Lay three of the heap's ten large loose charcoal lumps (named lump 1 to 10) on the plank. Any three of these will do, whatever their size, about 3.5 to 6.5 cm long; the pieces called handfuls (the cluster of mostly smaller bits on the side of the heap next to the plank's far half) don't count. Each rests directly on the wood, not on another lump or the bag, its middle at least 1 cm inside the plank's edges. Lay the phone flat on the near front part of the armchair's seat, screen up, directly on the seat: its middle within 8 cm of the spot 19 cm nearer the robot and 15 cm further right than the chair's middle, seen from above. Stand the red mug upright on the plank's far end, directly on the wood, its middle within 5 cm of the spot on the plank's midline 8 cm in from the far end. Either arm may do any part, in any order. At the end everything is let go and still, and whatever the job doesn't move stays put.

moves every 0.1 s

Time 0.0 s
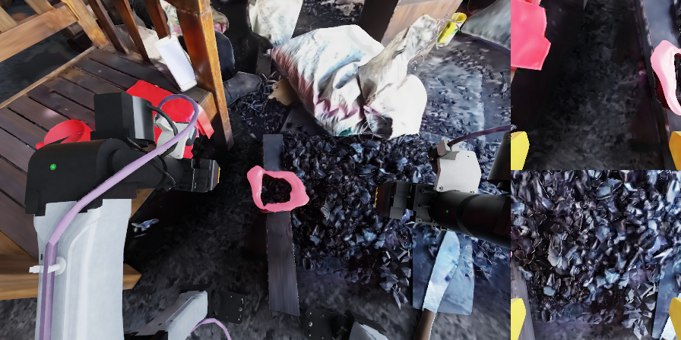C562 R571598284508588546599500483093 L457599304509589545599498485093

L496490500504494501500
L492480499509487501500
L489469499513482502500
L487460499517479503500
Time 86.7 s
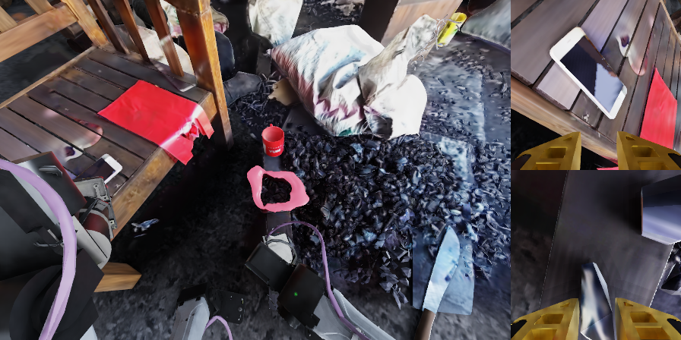C562 R509657255494598520596500528020 L421576281434553553502431572020

R501500499500500499523
R501500499500500499523
R501500499500500500514
hold
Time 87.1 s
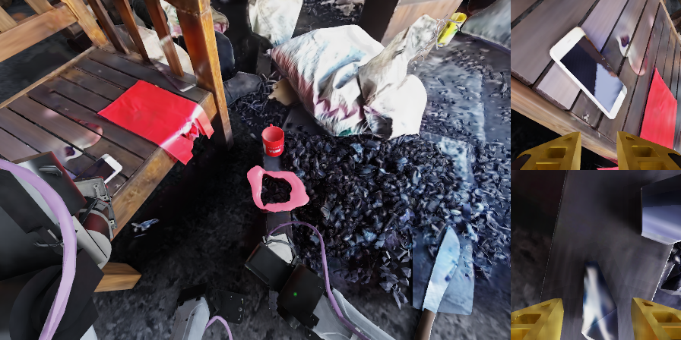C562 R509658255494598520596500528041 L421576281434553553502431572020

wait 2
R502487501
R503475502
R516464511500504500500
R529455519501507501500
R539460522501508500500
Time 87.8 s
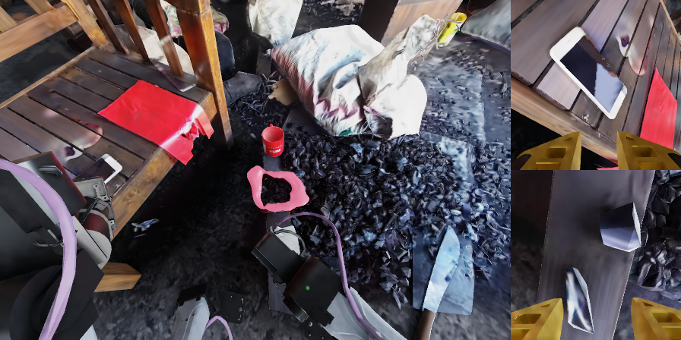C562 R514649260495597523598501519041 L421576281434553553502431572020

R541467516499505499500
R537472512498502499500
R525478507
R522477508499498501500
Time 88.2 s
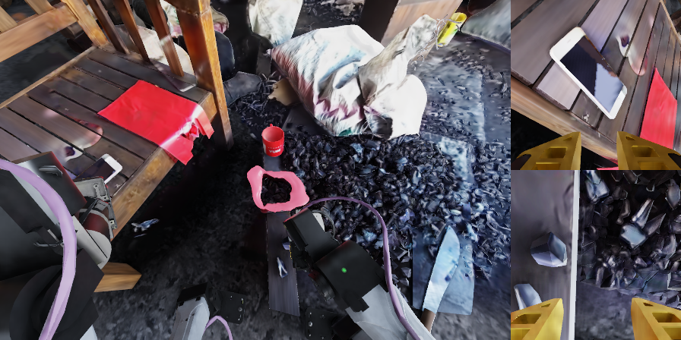C562 R527643266500597523600498509041 L421576281434553553502431572020

R524476511499499502500
R529472516500502502500
R521477512
R520482511499498502500
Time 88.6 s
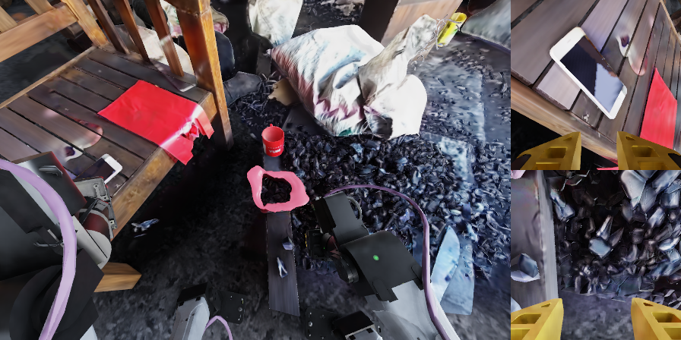C562 R536637271502597525600498501041 L421576281434553553502431572020

R524485513498499502500
R531484518498502502500
R520485515
R519488515500499503500
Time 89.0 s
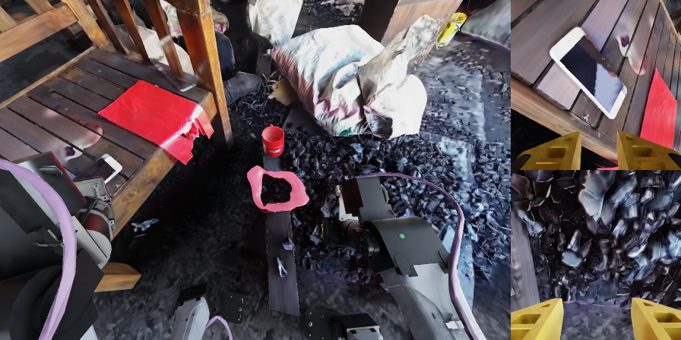C562 R547635276505597524600496494041 L421576281434553553502431572020

R522491517501500503500
R531491522501502503500
R522491518502500503500
R521491521503499503500
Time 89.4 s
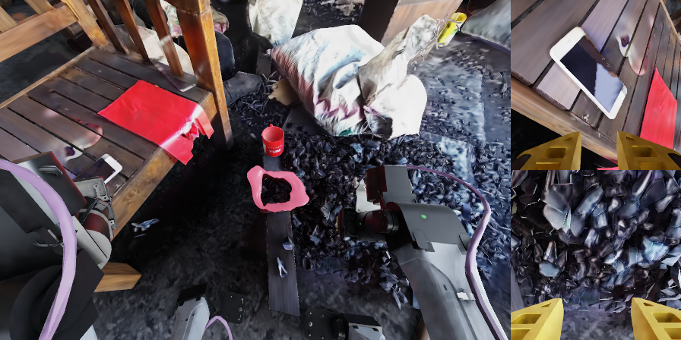C562 R556635280506598520599496487041 L421576281434553553502431572020

R524491525504500503500
R532492531505502503500
R525492528505501502500
R524492529506500502500
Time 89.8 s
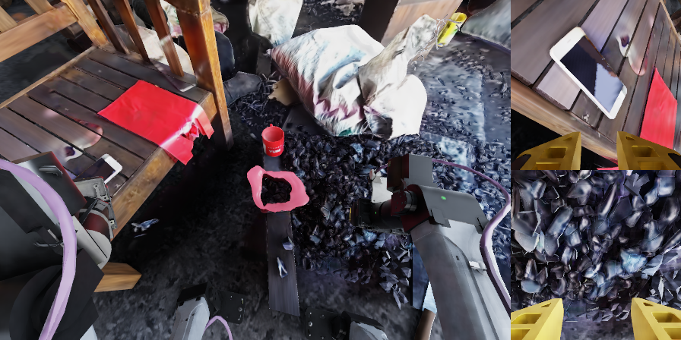C562 R566635285507598518598496481041 L421576281434553553502431572020

R526491530507501502500
R534491534507503502500
R527492529506502502500
R526492530506501501500
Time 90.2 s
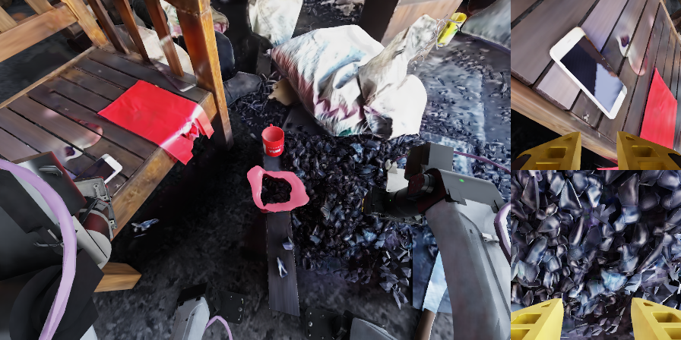C562 R576636291508598519597497474041 L421576281434553553502431572020

R528492530506502501500
R536493533507504501500
R529494528506502501500
R529494528506502502500
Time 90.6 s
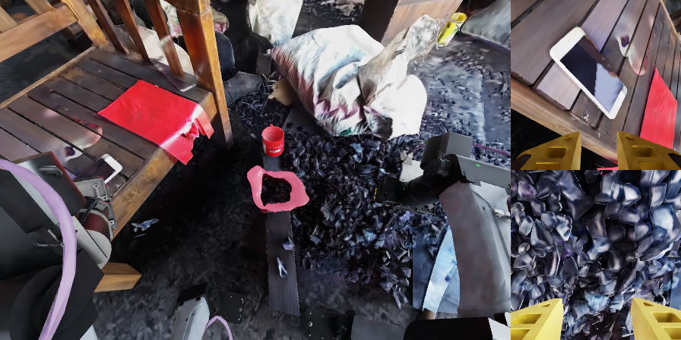C562 R586636297510598519595497468041 L421576281434553553502431572020

R530493530506502502500
R537493533506504501500
R528495525505503501500
R528496524504503502500
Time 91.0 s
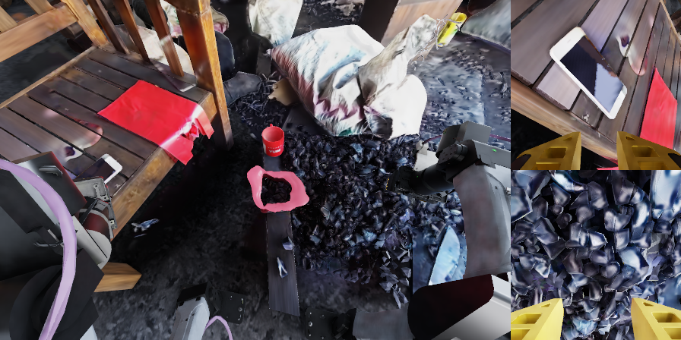C562 R596636304512597521592497462041 L421576281434553553502431572020

R531495525504504502500
R536495528504505502500
R528498520503504502500
R521500515502503503500
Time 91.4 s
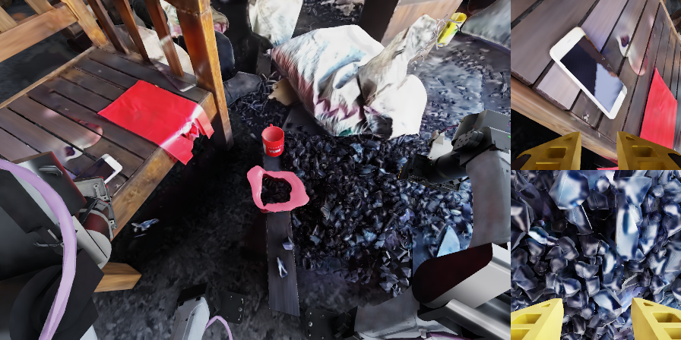C562 R607636312515596523590497457041 L421576281434553553502431572020

R517499512501503504500
R518498513501504504500
R516499511501504504500
R512500507501503504500
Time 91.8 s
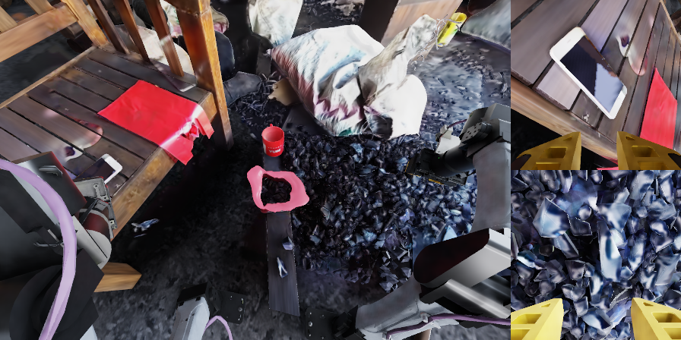C562 R612636316516596523589497454041 L421576281434553553502431572020

R508500505501502504500
R507500505501502504500
R508499506501502503500
R508500506501502503500
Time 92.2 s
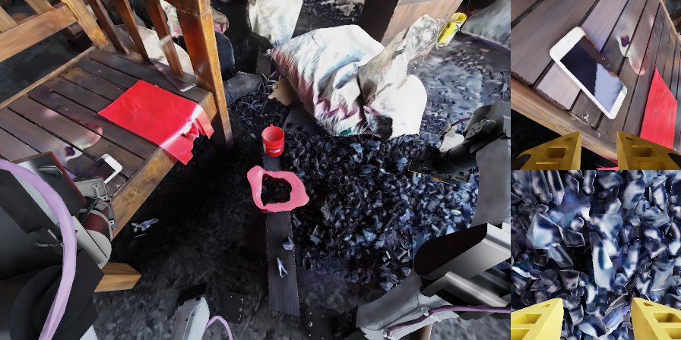C562 R615636317516596523588497452041 L421576281434553553502431572020

R508501505501502504500
R506501503501502504500
R504501502501502503500
R502500501501501503500
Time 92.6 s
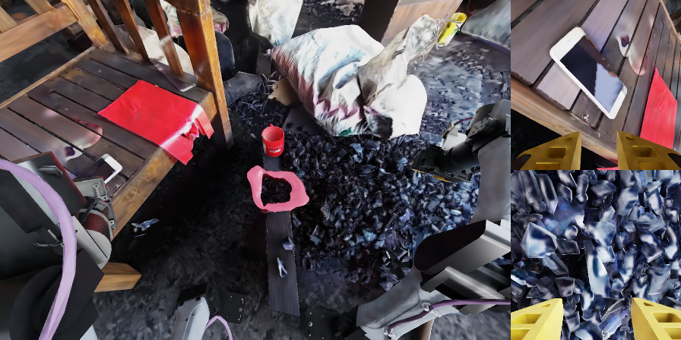C562 R616636318516596523587497451041 L421576281434553553502431572020

R501500502501501503500
R501500502501500503500
R501500502501500503500
R500500501501500503500
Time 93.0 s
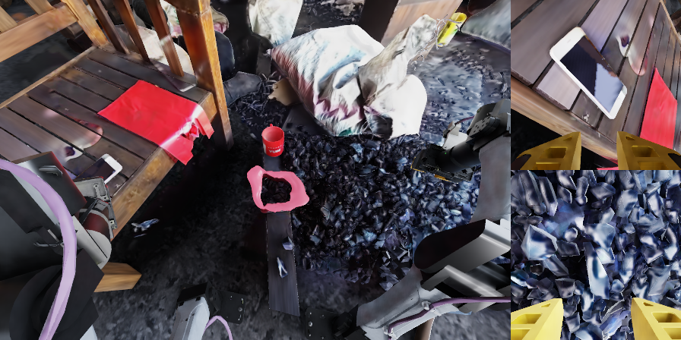C562 R617636318515596523587498451041 L421576281434553553502431572020

hold
hold
hold
hold
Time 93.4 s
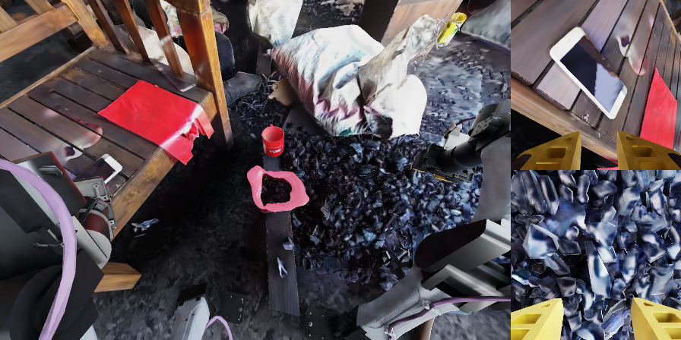C562 R617636318513596524587500451041 L421576281434553553502431572020

hold
hold
hold
R502512502500496501500
R502521503500493501500
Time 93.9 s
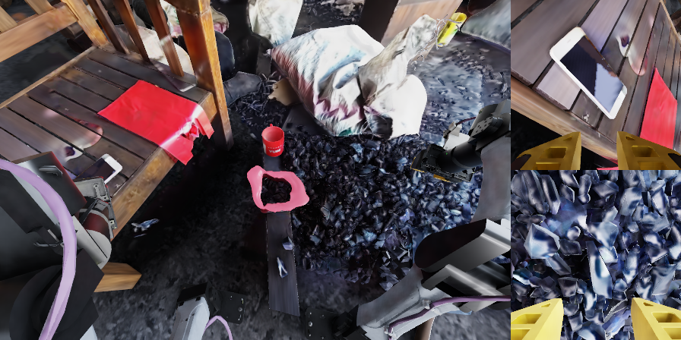C562 R616636319512596524587501451041 L421576281434553553502431572020

R502523503500492501500
R502526503500491501500
R503525505501491500500
R503523505502492500500
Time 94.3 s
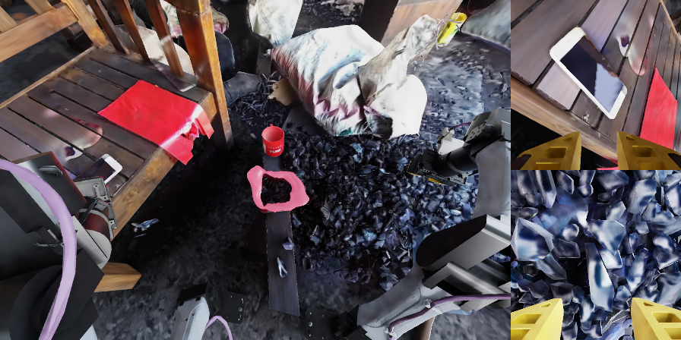C562 R617642318509597523590503456041 L421576281434553553502431572020

R503521505502493499500
R502518504502494499500
R502516504502495499500
R502516504501496499500
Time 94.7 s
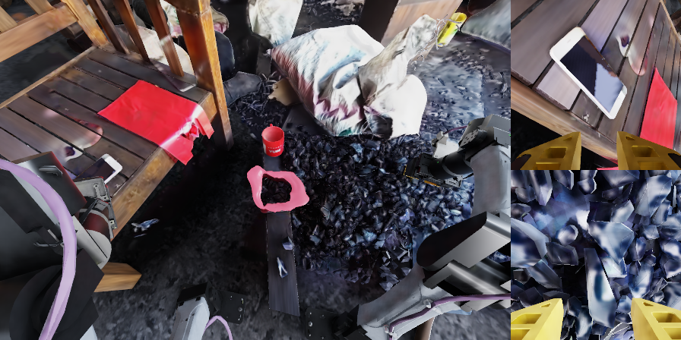C562 R617646319507597524591504458041 L421576281434553553502431572020

R502515503501496499500
R501517502501497499500
R500516501501497499500
R501512501501497499500
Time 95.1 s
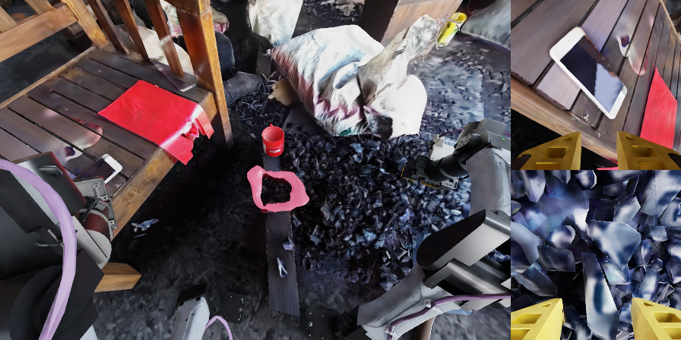C562 R617649319507597524591504459041 L421576281434553553502431572020

R502506503501497498500
R502504503501497498500
R501504502501497498500
R501504502501497498500
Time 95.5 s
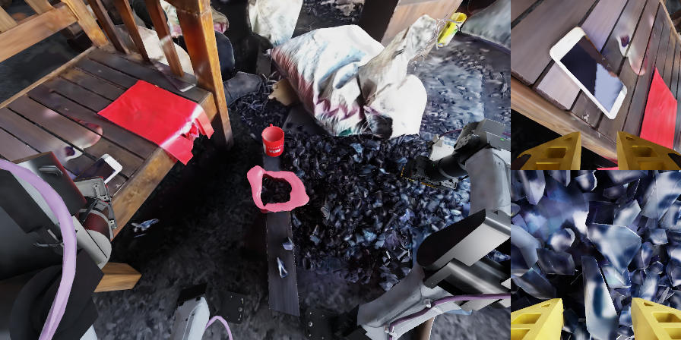C562 R617650319507597525591503460041 L421576281434553553502431572020

R501505501
R500503500
hold
hold
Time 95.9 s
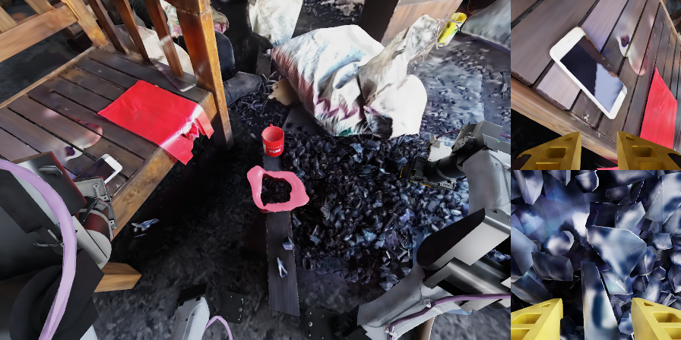C562 R617651320508596525592503462041 L421576281434553553502431572020

hold
R500498500
R500498500
R500498499
R500498499
R500498499
R500498499
R500498500
R500498500
R500498500
R500498499
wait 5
R500498500500500500495
R500498500500500500495
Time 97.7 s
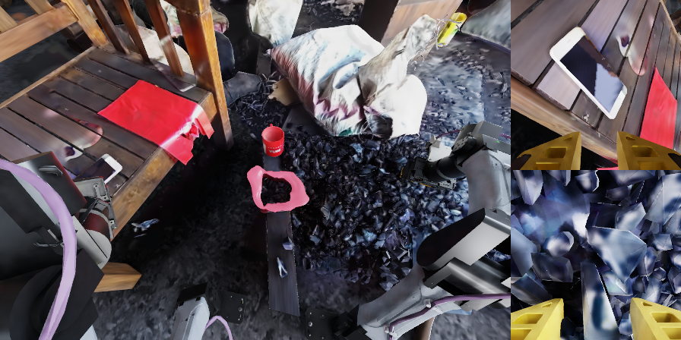C562 R617651320508596525592503462039 L421576281434553553502431572020

R500498500500500500492
R500498500500500500492
R500498500500500500492
R500498500500500500492
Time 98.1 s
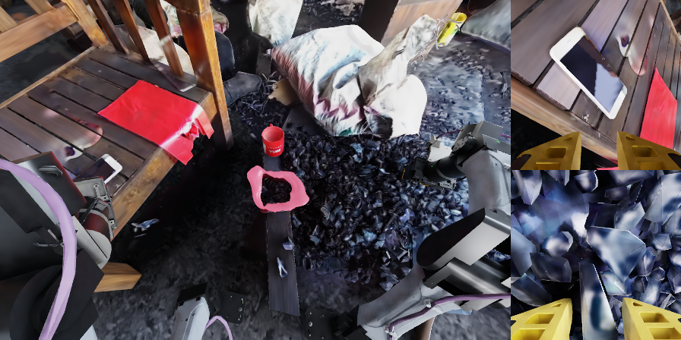C562 R617651319508596525592502462028 L421576281434553553502431572020

R499498500500500500492
R499498501501500500492
R499498502501500501492
R499499501501500501492
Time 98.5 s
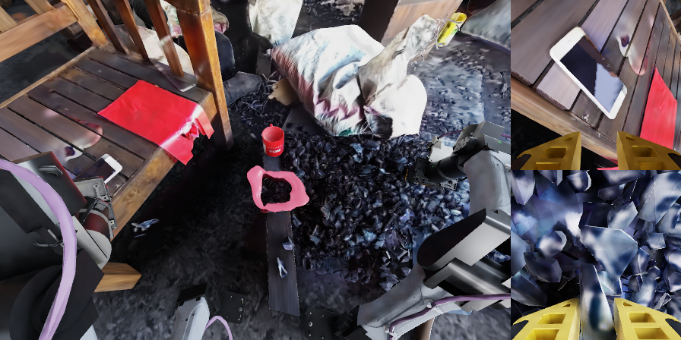C562 R618651319509596525592502461018 L421576281434553553502431572020

R498499501501500501492
R498499502501500501495
R498499502501500501495
R499499501501500501506
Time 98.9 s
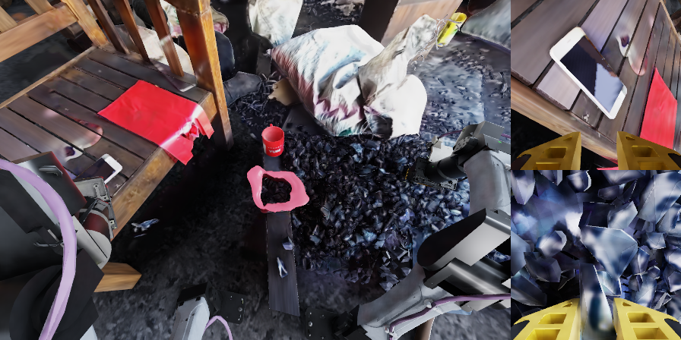C562 R618651319508596525592502461017 L421576281434553553502431572020

hold
R499499501
R498499501
hold
R499492501
R500484500
